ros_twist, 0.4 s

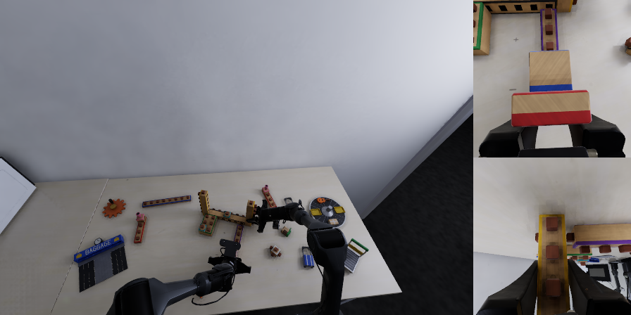R 421 -97 68, 21 77 -60, -96 26 1, 31. L 226 -4 81, 48 -14 -87, -26 -97 1, 31. Camera -40 7 971, 69 -4 -72, -3 -100 2

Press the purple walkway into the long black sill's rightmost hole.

right_twist: {linear: {x: 0.000, y: 0.000, z: 0.000}, angular: {x: 0.00, y: 0.00, z: 0.00}}
right_gripper: {position: 0.019}
left_twist: {linear: {x: 0.008, y: 0.000, z: 0.001}, angular: {x: 0.00, y: 0.00, z: 0.00}}
left_gripper: {position: 0.018}
